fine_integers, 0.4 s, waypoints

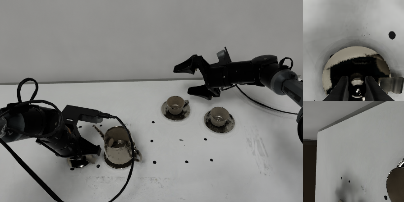R 569 -99 122, 37 83 -41, 7 -47 -88, 100. L 392 206 25, 24 -6 -97, -25 -97 0, 16. Camera 16 3 620, 69 0 -72, -2 -100 -2
56943,-9913,12221,-20163,1628,-4278,9980,39161,20622,2547,30642,-3933,3908,1585

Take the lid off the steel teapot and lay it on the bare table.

56943,-9911,12231,-20161,1626,-4279,9980,38869,20939,2239,30729,-3786,3856,0
